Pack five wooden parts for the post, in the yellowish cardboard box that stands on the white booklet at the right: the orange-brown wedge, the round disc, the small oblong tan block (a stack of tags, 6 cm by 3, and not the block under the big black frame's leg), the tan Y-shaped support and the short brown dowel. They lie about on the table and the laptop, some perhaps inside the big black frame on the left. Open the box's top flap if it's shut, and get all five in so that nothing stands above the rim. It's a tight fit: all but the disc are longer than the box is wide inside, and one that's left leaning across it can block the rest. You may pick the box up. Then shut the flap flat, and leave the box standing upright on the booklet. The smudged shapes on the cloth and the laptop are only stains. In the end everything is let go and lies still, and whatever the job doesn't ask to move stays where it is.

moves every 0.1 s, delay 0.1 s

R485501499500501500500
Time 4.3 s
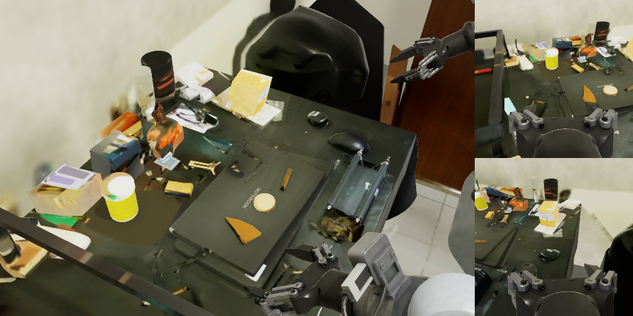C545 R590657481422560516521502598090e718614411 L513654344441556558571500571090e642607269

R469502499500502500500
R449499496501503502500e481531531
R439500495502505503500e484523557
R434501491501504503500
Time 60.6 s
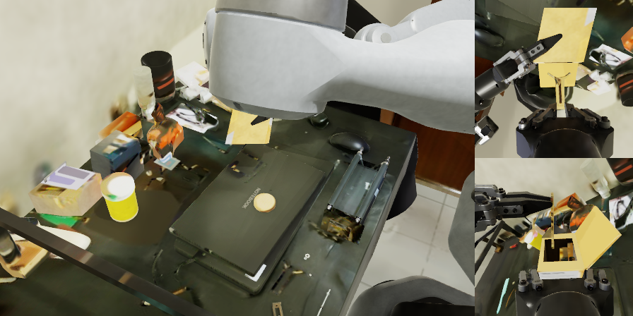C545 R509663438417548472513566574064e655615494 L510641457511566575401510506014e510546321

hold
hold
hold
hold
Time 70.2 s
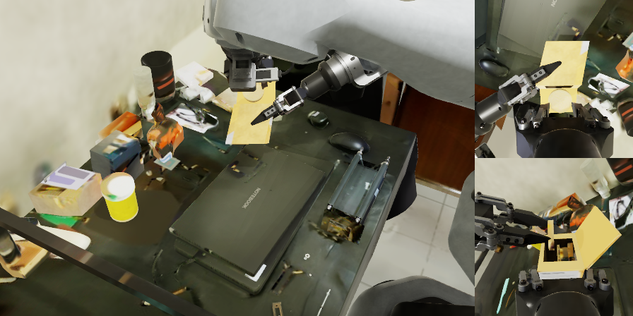C545 R509663438417548472513566574064e655615494 L510647448511583554401509507041e511539329

L500516486
L501510491
L500505496
hold
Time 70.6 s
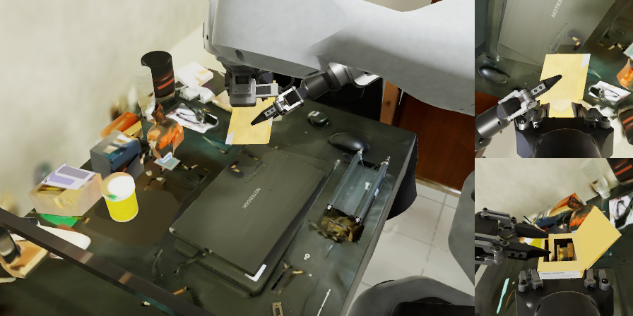C545 R509663438417548472513566574064e655615494 L510652444511583554401509507041e511541326

hold
hold
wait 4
L500500499500500500514
L500499500500500500508
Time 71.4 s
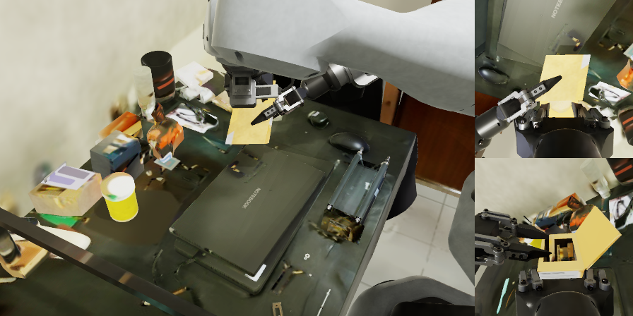C545 R509663438417548472513566574064e655615494 L510652444511583554401509506041e510541326

L500499500500500500506
hold
hold
hold
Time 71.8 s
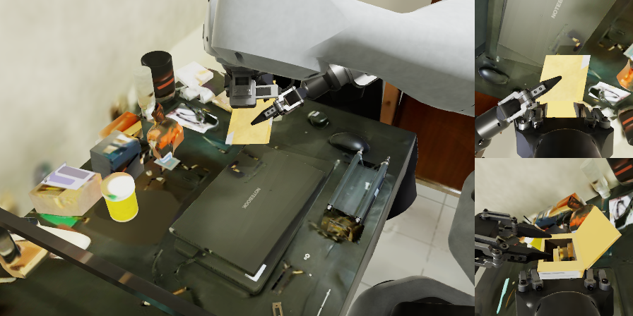C545 R509663438417548472513566574064e655615494 L510652444511583554401509506049e510541326

R500500501503499500490 L499483507500496500500
R500501502506499500490 L498466514500492500500
R499500503509499500490 L498468516497487500500
R500500502510499500490 L500483512493482499500
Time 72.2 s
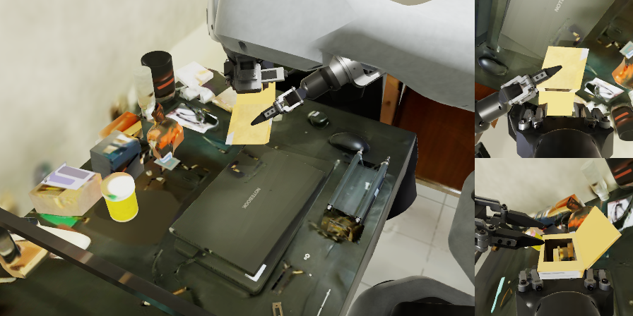C545 R509664439417549474513561578064e654615494 L509645447506584554401510496049e512538327

R499499501512499501490 L503493507492480497500e508479525
R499500500512499501490 L502494506493480497500e511477527
R500500500513499501490 L498496504494481497500
R500500502514499501490 L499497503495481495500
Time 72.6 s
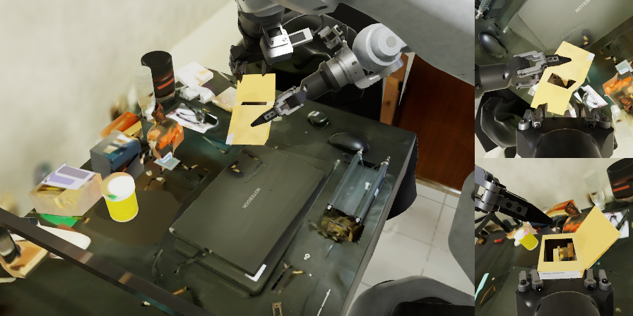C545 R509664441417552482512549586064e653614495 L509641449497589546406512469049e514531334

R499500501514498500490 L498495503495480494500
R499500502514499500490 L499493504496481494500e508489517
R499500502514499501490e494507496 L498493504496481493500e507491515
R500501501514498501490e495508495 L497494502496481492500
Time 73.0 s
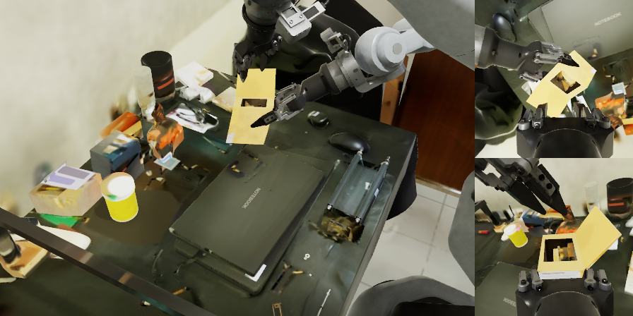C545 R509665444416555494511527596064e650615495 L510640449494593536423518439049e517528341

R500502502514499501490 L497494503496480491500
R500501502514499500490 L498494504496480490500
R500501500513499500490 L497493506496481491500
R498499502513499501490 L497494506496480491500e498508509
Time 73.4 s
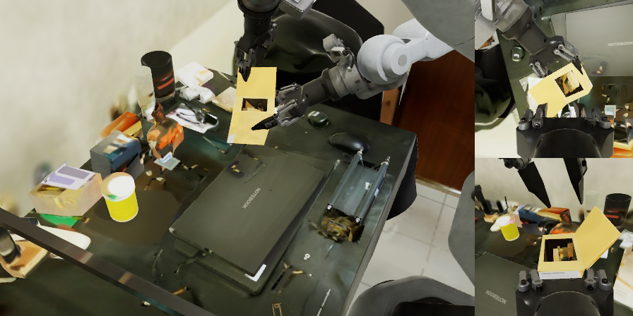C545 R509666446416554504509506599064e648617493 L510638449498596529447523419049e518527346

R499501502512499501490 L499495508496479491500e497511512
R499500502511499501490 L501496511496478492500
R500501502509500500490 L501495514494477494500
R499501502508500500490 L502496516493477495500
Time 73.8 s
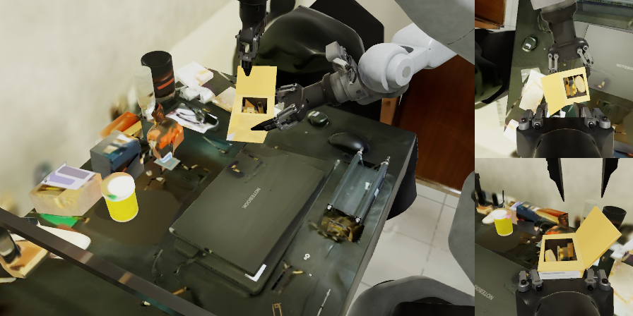C545 R509666447415552512508490599064e645618493 L509636452501598522478522405049e518529351

R499500501505500500490 L500497512496487497500e500511516
L499499505499497499500e496510503
hold
R499498500
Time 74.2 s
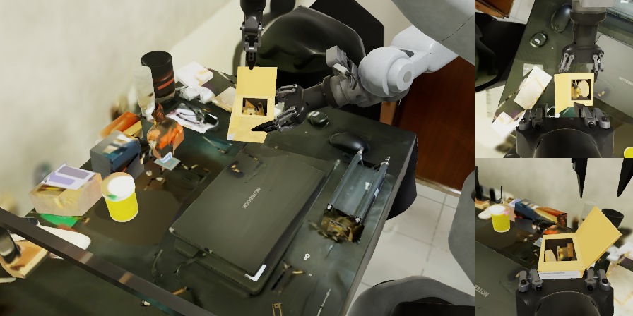C545 R509667447416552515508484598064e644619492 L510635455502598517494517402049e518532357

R499498500
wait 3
L502513501
L504526501
L506531495
L507527490e490518493
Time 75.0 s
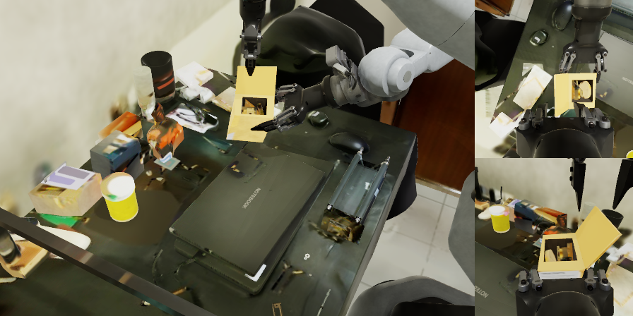C545 R509666447416551515508484598064e644619492 L510641456502598518495518402049e517534357

L505513479e488511479
L507502470
L506501468
L505505469
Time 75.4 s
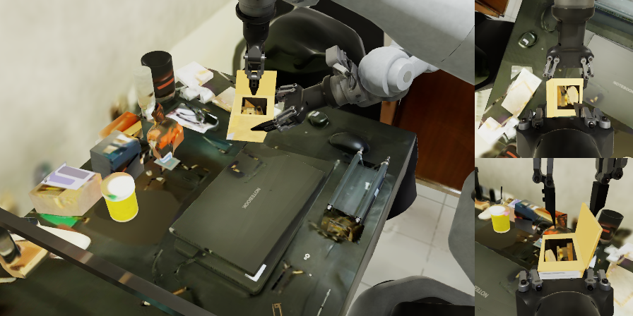C545 R509666447416551515508484598064e643619492 L512646447502598517495518402049e514538350

L504515473
L502520478
L502521485e495511490
L502521489
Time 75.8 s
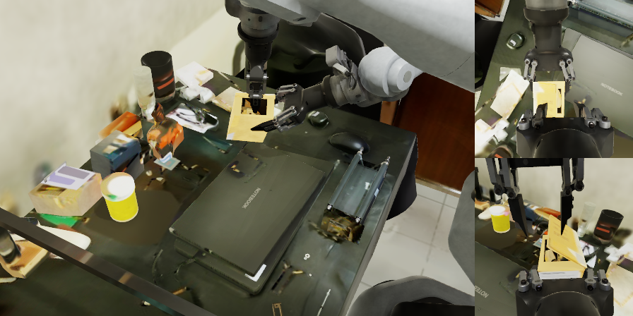C545 R509666447416551515508484598064e643619492 L512651437502598518494518402049e512538342

L503518494
L502516494
L501510495
L501505498
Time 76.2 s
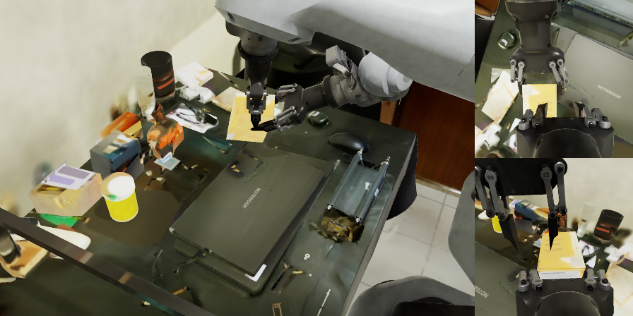C545 R509666447416551515508484598064e643619492 L512657435502598518494518402049e511542341

L500503498
L500503498
L500503498
L500503498
L500502498
L500502498
L500502498
L500502498
L500502498
L500502498
L500502498
L500502498
L500487492500498500500
L500473486499497499500
R501501511499503500490 L497466470497489494500
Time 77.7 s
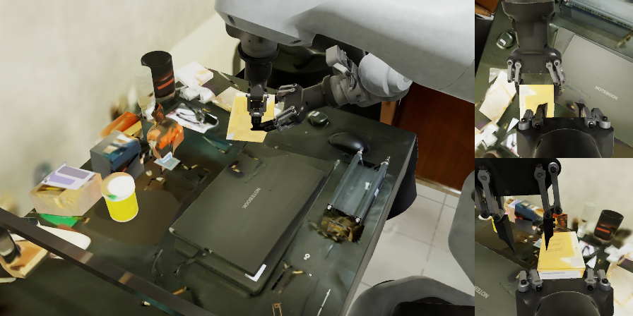C545 R509666447415551515508484598064e643619492 L513657434502598517495517402049e511541340

R502503520498505499490 L495466459496482491500
R504503533497510498490 L492479449494478490500
R504503539496514498490 L493490446492478490500
R504502539496515499490 L494496455494484493500
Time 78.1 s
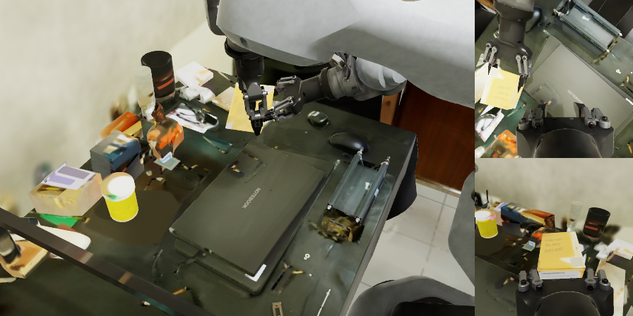C545 R509665456417552522518488598064e645618493 L511647413512599510524507403049e512537324

R504503537496515499490 L495496467497489496500
R504504534495515500490 L499495485499495498500
R503505534495516501490 L500496497
R503509535496516502490e502515488 L501496503
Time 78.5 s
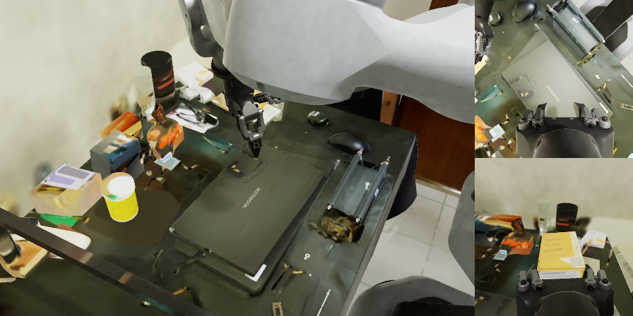C545 R509664471423553536540495592064e645620491 L510647401517598506537500407049e513537315

R503512535497515502490e502517486 L501496504
R505524533497514502490 L500496504
R504531531498513503490 L500495504
R505533522499507500490 L500495504
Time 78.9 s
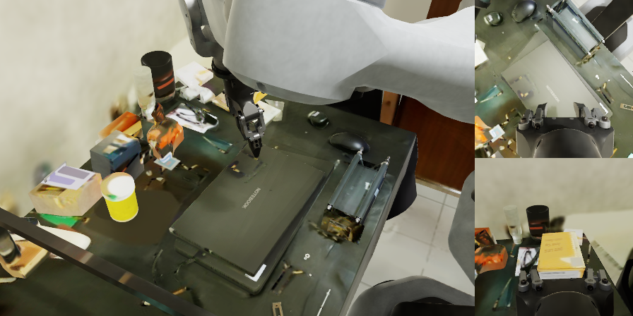C545 R509668485429550550558502581064e645626487 L510647401517598506537500407049e513537315

R505529516 L500496504
R503521509 L500496504
R504519504 L500496504
R503516500 L500496504
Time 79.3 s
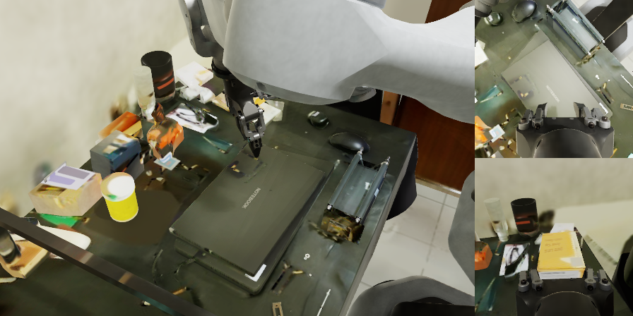C545 R510676491431550552562502579064e646627485 L510647401517598506537500407049e513537315

R502513498 L500496504
R502510499 L500496503
R502508498e503504496 L500497502
R502507498e503504496
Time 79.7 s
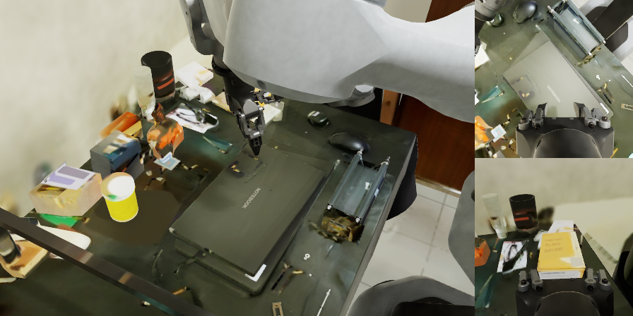C545 R510679491431550552562502579064e646628484 L510646402517598507537500407049e513537315

R502506498
R502505500
R502505499
R502505499
R502505499
R502505499
R502505499
R502504499
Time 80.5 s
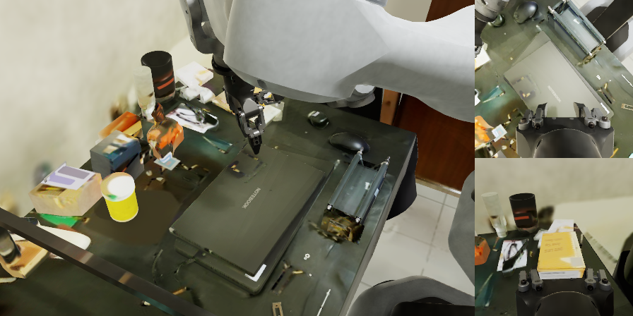C545 R510680491431551552562502579064e646629484 L510646402517598507537500407049e513537315

R501503499
hold
hold
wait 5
R500500500500500500527
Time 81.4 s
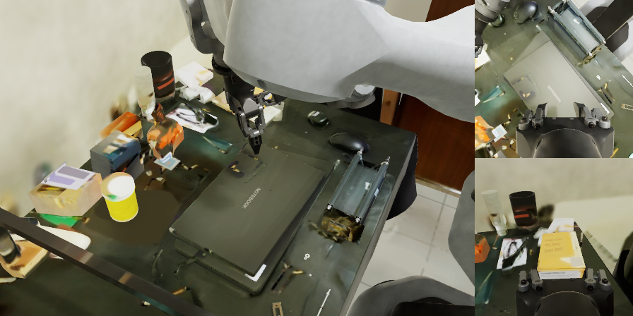C545 R511681491432551552561501579064e646629484 L510646402517598507537500407049e513537315

R500500500500500500527
R500500500500500500523
R500500500500500500508
hold
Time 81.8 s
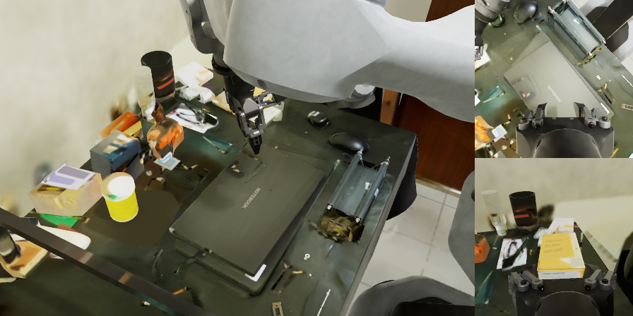C545 R511681491432551552561501579089e647629484 L510646402517598507537500407049e513537315

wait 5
R507495495
R514490490
R523485483
R528482479
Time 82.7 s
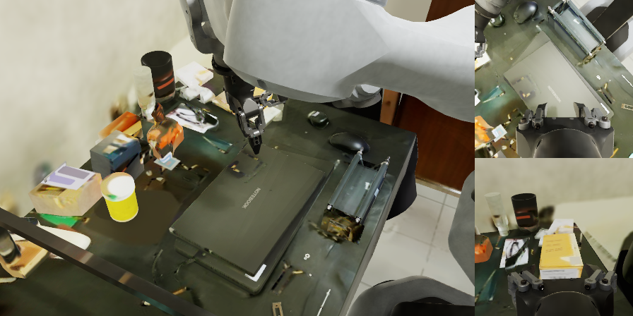C545 R514678488432551552562502579089e649628484 L510646402517598507537500407049e513537315

R528479477
R527477478e521499497
R526475479e520500496
R526474480
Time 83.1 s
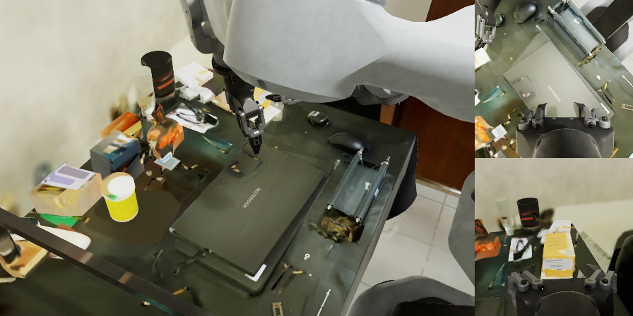C545 R525669480432551552561501579089e656627484 L510646402517598507537500407049e513537315

R521478484
R515484487
R509493494
R504498499e505503496
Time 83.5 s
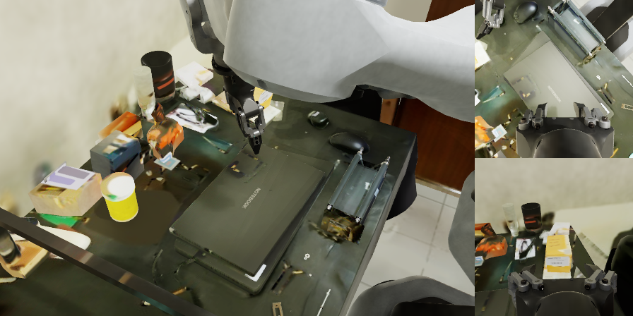C545 R532661474431551552561502579089e660626484 L510646402517598507537501407049e513537315

R502501502e504503496
hold
hold
hold
